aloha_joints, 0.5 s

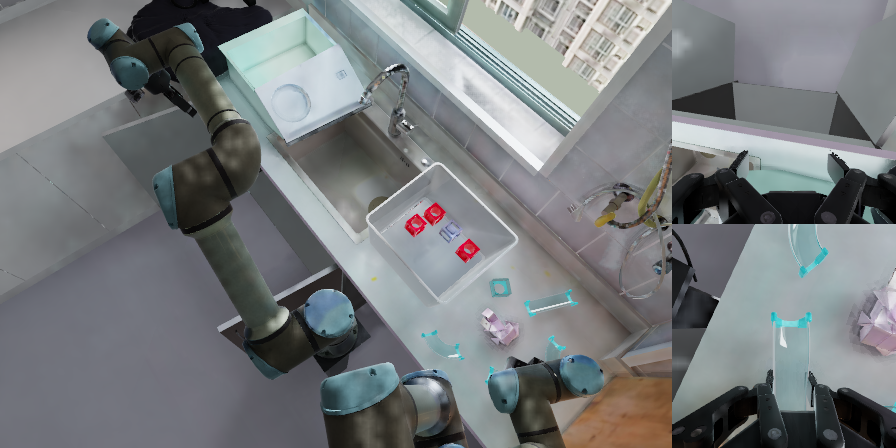R joints 64 -114 148 -124 -91 39, 281 -202 776, 0 0 -100, 90 43 0, 38. L joints 175 -42 41 -81 -110 82, 36 976 898, 33 -18 -93, -5 98 -20, 88. Camera -132 8 1928, 26 34 -91, 80 -60 0
[3.046, -0.731, 0.722, -1.409, -1.927, 1.427, 1.00, 1.112, -1.992, 2.588, -2.173, -1.582, 0.678, 0.43]

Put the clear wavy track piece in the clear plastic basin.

[3.046, -0.731, 0.722, -1.409, -1.927, 1.427, 1.00, 1.581, -1.798, 2.205, -1.972, -1.578, 0.570, 0.00]
